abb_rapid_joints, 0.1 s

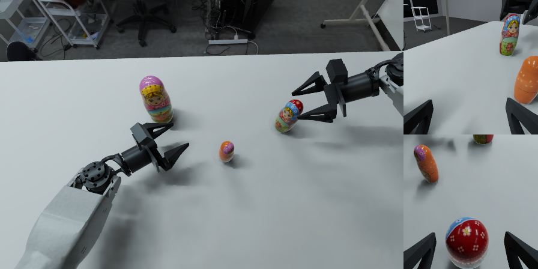R joints -16 -42 23 77 -13 4 78, 553 -255 114, 1 85 -53, 100 -1 0, 70. L joints -12 18 -12 -95 9 -5 41, 487 69 79, 56 -81 -14, -82 -57 0, 75. Camera 254 -10 559, 44 3 -90, -1 -100 -3
T_ROB_R: MoveAbsJ [-16.0,-41.9,23.0,77.0,-12.7,3.7,78.4], vmax, fine, tool0;
T_ROB_R: g_MoveTo 70.1;
T_ROB_L: MoveAbsJ [-12.5,17.7,-11.9,-94.6,9.1,-5.5,41.1], vmax, fine, tool0;
T_ROB_L: g_MoveTo 75.2;

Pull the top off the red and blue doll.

T_ROB_R: MoveAbsJ [-16.0,-41.0,23.5,75.7,-11.9,4.9,77.7], vmax, fine, tool0;
T_ROB_R: g_MoveTo 30.4;
T_ROB_L: g_MoveTo 75.8;
